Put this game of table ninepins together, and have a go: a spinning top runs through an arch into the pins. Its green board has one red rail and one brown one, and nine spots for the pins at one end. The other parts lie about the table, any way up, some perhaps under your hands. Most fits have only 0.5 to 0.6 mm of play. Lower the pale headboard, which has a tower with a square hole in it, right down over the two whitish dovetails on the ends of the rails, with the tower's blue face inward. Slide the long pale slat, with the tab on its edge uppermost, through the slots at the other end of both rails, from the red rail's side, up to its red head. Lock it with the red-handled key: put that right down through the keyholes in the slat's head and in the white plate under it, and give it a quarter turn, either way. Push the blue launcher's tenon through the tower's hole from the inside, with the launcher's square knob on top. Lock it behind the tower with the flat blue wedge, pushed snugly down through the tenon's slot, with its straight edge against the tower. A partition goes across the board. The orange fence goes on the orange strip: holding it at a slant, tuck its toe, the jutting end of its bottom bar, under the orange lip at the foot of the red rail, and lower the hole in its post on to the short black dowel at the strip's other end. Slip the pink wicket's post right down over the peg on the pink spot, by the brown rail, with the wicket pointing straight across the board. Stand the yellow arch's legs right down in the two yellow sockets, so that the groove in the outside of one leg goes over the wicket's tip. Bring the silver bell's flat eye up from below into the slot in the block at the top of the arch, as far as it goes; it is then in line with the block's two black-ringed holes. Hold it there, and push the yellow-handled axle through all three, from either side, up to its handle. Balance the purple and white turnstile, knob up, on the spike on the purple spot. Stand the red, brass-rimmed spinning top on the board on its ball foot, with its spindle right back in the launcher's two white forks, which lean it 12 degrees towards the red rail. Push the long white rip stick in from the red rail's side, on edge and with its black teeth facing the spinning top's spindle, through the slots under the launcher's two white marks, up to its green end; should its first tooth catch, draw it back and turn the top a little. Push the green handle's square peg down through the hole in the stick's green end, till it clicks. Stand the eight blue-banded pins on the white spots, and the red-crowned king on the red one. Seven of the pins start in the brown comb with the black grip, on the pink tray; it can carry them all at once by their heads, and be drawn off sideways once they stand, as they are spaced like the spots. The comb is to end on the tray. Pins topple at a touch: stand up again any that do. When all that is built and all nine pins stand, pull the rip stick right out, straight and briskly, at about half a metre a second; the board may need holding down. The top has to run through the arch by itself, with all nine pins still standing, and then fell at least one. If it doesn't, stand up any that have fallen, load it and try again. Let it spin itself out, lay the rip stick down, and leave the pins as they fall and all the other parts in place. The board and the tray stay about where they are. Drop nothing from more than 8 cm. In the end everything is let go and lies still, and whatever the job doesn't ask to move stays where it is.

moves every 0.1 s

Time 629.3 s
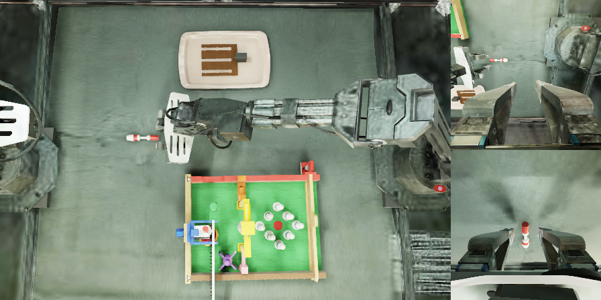C579 R463710298451587499498500600034 L427634279498600500600502501023

R497486501
R497488501
R498492501
R499495501
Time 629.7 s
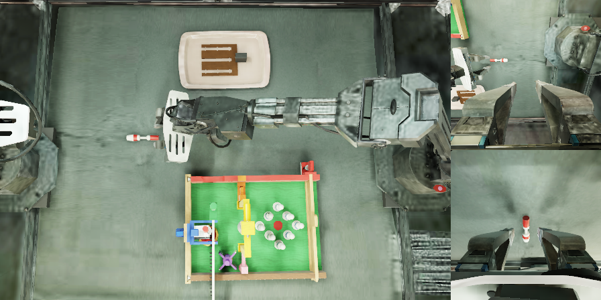C579 R463708298449586500498499600034 L427634279498600500600502500023

R499498500
hold
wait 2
R502506499
R504512499500500499500
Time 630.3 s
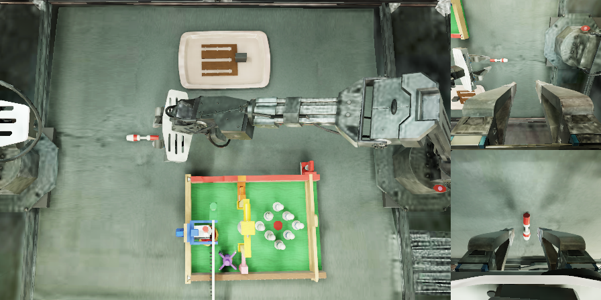C579 R462707298448585500498499600034 L427634279498600500600502500023

R507517498499500497500
R509518498499499496500
R505516498499499497500
R502516499500499498500
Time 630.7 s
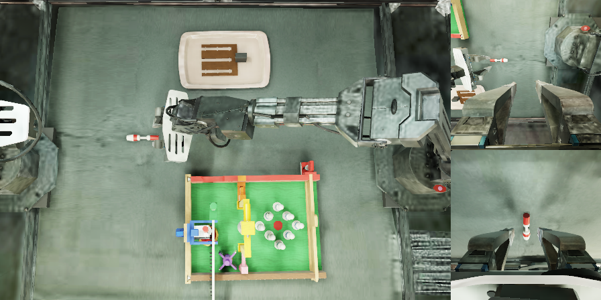C579 R462707298447585500498499600034 L427634279498600500600502500023

R499516500
R499518499
R500520499
R500521499
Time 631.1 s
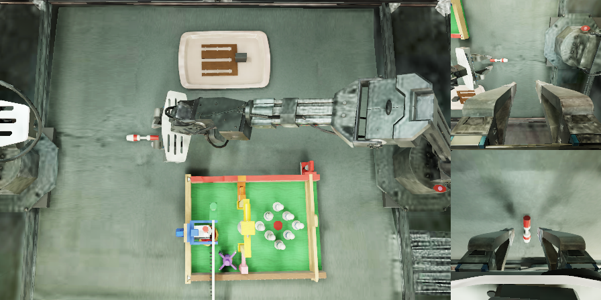C579 R461709298447585500498499600034 L427634279498600500600502500023

R500518498
R501515498
R502512498
R503512499
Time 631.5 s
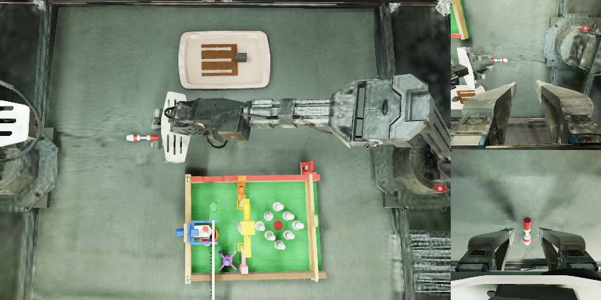C579 R461711298448585500498499600034 L427634279498600500600502500023

R503512499
R502509499
R501506499
R501504499
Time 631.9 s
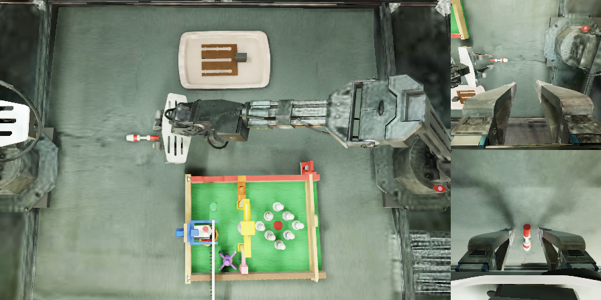C579 R461713298449586500498499600034 L427634279498600500600502500023

R501502499
hold
hold
R500499500500500501465
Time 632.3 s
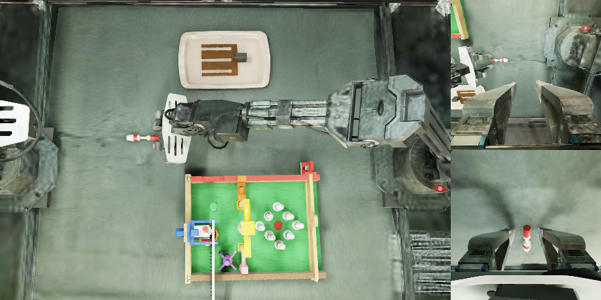C579 R461713298449586500498499600027 L427634279498600500600502500023

R500499500500500501465
R501501499500500500480
R502502499500500499491
R502502499500500499491
R502502499500500499491
R502501499
R502501500
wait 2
R500480497500500501491
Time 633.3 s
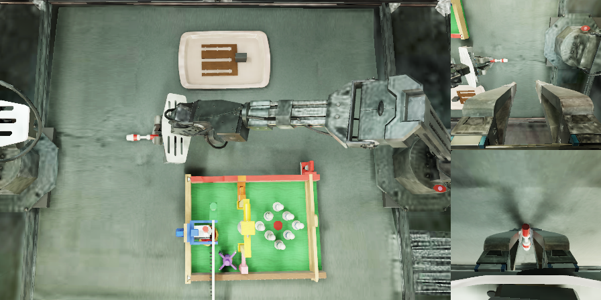C579 R461713298449586500498499600010 L427634279498600500600502500023

R498460494500499502491
R500442486503494500491
R502432479505490499491
R505433474509486497491
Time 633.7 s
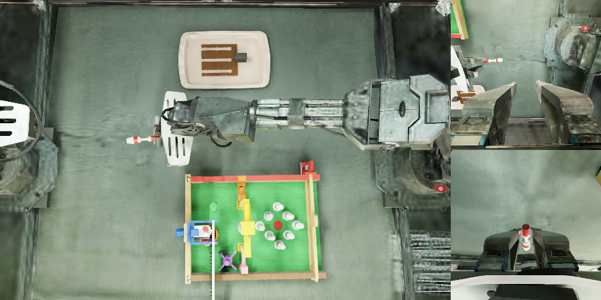C579 R464699294453589499490496599010 L427634279498600500600502500023

R509439471511484496491
R513448471512483495491
R515454472513482494491
R517457475513482494491
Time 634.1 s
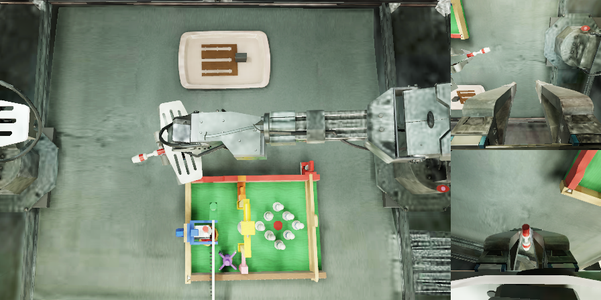C579 R471686284463593503469485594010 L427634279498600500600502500023

R518460476513483493491
R520462478513484493491
R521464479513484493491
R522465480514484493491
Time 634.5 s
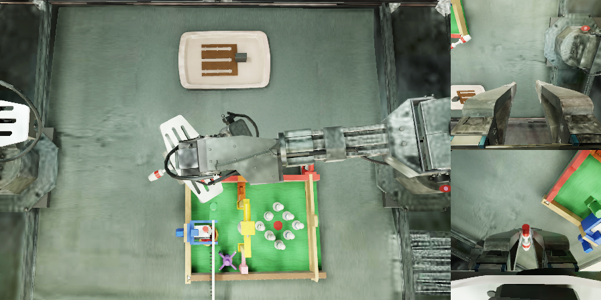C579 R480677276473596511449476582010 L427634279498600500600502500023

R523465481514484492491
R525466482514484492491
R525466483514485492491
R527467484514485492491
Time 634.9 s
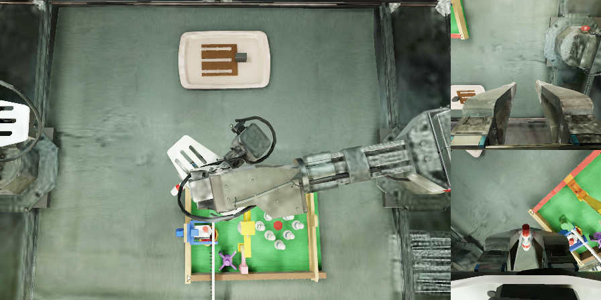C579 R490668270483596523431472566010 L427634279498600500600502500023

R527468484514485491491
R529468485514486491491
R529469486515487491491
R531472487515487489491
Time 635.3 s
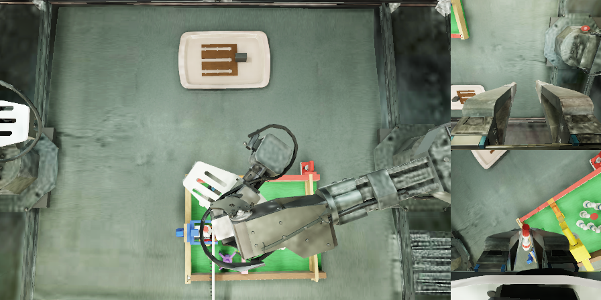C579 R500661265490593535418472550010 L427634279498600500600502500023

R533476488516487487491
R533476487516488488491
R533474487516488489491
R533476487516489488491
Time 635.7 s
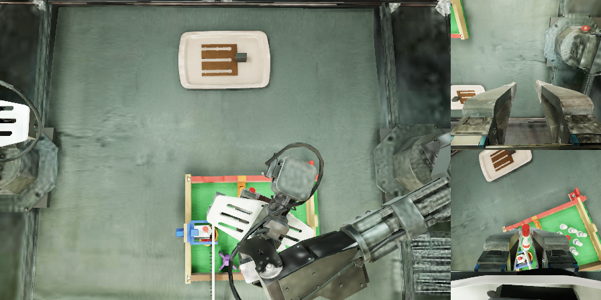C579 R514653260498585553407479530010 L427634279498600500600502500023

R533479487516489488491
R531488485517490487491
R530495484519490486491
R527502482520491486491
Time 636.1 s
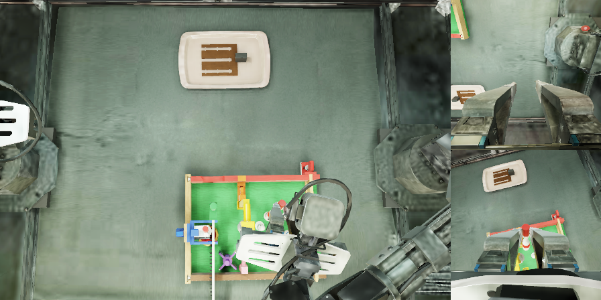C579 R526649254502572569402490514010 L427634279498600500600502500023

R524508480520491487491
R519524480519490489491
R514539479518490491491
R507554486515493493491
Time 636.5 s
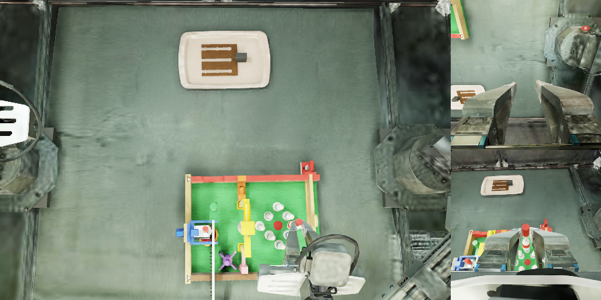C579 R533658247501556583400500502010 L427634279498600500600502500023

R503561492511495495491
R501563498507497497491
R501563501504499498491
R500556501
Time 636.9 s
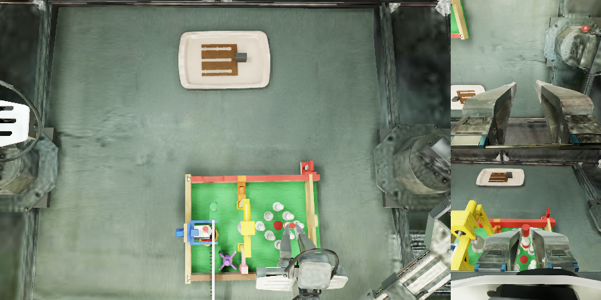C579 R534679247501549587400503499010 L427634279498600500600502500023

R499548500501500499491
R498538498500500500491
R497532497500500501491
R498519499
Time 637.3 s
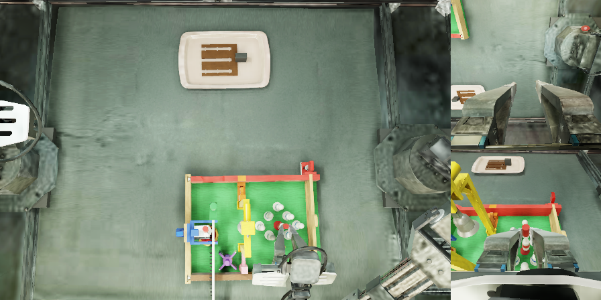C579 R534691246500550586400502499010 L427634279498600500600502500023

R499510500
R500504501
R500503501
R500503500
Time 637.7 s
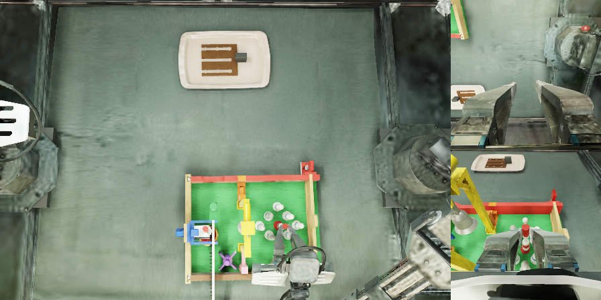C579 R534692246500550586400502499010 L427634279498600500600502500023

R500503500
hold
hold
hold
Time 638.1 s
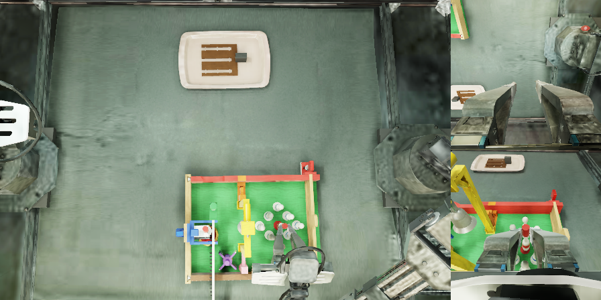C579 R534693246500549587400502499010 L427634279498600500600502500023

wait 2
R499501499
R499504498
R499505498501499500491
R499505498
R498504499
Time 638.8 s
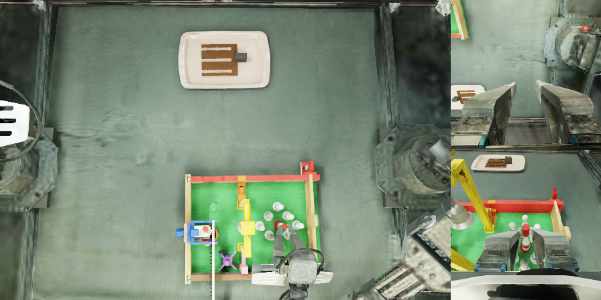C579 R534695246500548588400502499010 L427634279498600500600502500023

R499503499
R499502500
hold
R500501500
R500502500
R500502500
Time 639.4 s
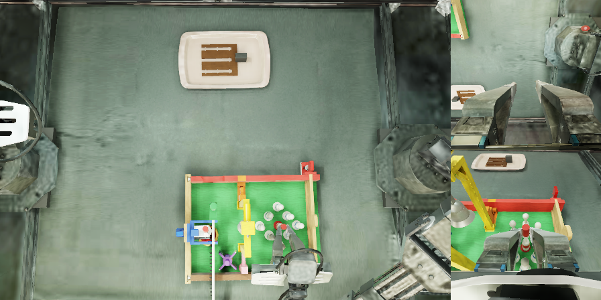C579 R533695246500548588400502498010 L427634279498600500600502500023

R500502501
R500502501
R500502501
R500502501
R500502501
R501502501
R500502501
hold
R501502501
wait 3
R500502500500501499524
R500502500500501499525
R500500500500501499518
